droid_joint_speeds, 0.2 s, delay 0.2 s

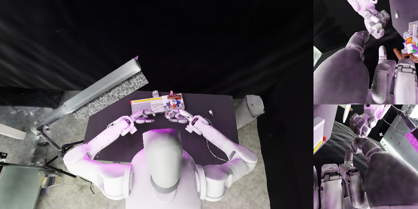R joints 48 -56 21 99 -52 1 10, 404 -48 177, -19 95 -25, -96 -13 25, 17, tips -41 -83 196, -42 -109 197, -26 -79 97, -5 -80 91, 14 -85 82. L joints 47 -62 22 108 -47 -1 2, 391 63 200, -20 -96 -20, 91 -10 -41, 37, tips -45 79 194, -44 126 194, -22 83 95, -3 85 90, 15 90 78. Camera 7 29 1301, 40 1 -91, 1 -100 -1

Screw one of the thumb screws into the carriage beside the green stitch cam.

[-0.24, -0.01, 0.19, 0.13, 0.37, 0.22, -0.13, 1.00, 0.000, 0.000, 0.000, 0.000, 0.000, 0.000, 0.000, 0.000, 0.000, 0.000, 0.000, 0.000, 0.000, 0.000, 0.000, 0.00, 0.00, 0.00, 0.00, 0.00, 0.00, 0.00, 0.60, 0.000, 0.000, 0.000, 0.000, 0.000, 0.000, 0.000, 0.000, 0.000, 0.000, 0.000, 0.000, 0.000, 0.000, 0.000]
